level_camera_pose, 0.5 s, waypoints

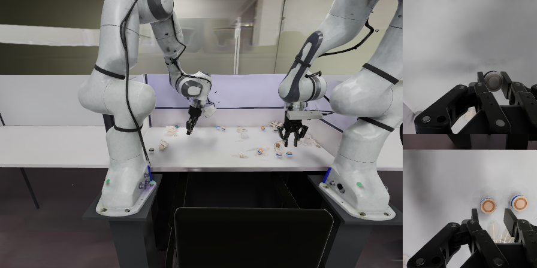R 427 417 857, 5 99 -10, -100 5 0, 40. L -69 437 1067, -26 96 10, -32 2 -95, 27. Camera 483, 0 39 92, 100 0 0
R607604464505599490400505500040 L483609517474596510468502405027

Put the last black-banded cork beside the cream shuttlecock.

R606593466505599491400505499040 L474601504475597504480499402000
